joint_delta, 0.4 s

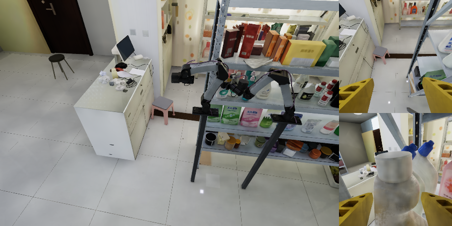R joints 77 121 59 66 38 2, 222 177 176, 79 62 5, 62 -78 -8, 67. L joints 92 71 58 -80 60 93, 137 490 219, 86 0 -51, 0 -100 0, 69. Camera -1119 448 1031, 72 10 -69, 14 -99 0

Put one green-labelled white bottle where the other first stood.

R500480502479499498463 L500500500500500500501
